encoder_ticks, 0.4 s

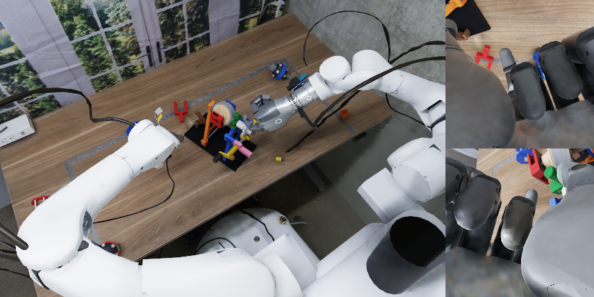R joints -45 -70 1 -142 -105 56 -27, 440 -103 280, 88 23 -41, 27 -96 5, 29, tips -58 -134 236, -57 -172 236, -24 -130 145, -1 -129 144, 15 -131 138. L joints -61 60 125 -129 -78 55 29, 512 135 219, -15 -45 -88, 75 53 -40, 53, tips -61 137 223, -62 201 223, -26 152 124, -7 162 127, 13 158 114. Camera -15 290 1093, 42 -27 -87, -54 -84 0
1531,1251,2063,436,857,2688,1745,29,-58,-134,236,-57,-172,236,-24,-130,145,-1,-129,144,15,-131,138,1357,2727,3470,586,1156,2669,2381,53,-61,137,223,-62,201,223,-26,152,124,-7,162,127,13,158,114

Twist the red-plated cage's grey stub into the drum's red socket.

1511,1276,2066,434,795,2683,1725,32,-58,-134,236,-56,-172,236,-24,-130,145,-1,-129,144,15,-132,138,1351,2745,3475,591,1169,2669,2375,55,-61,137,223,-62,201,223,-26,152,124,-7,162,127,13,158,114
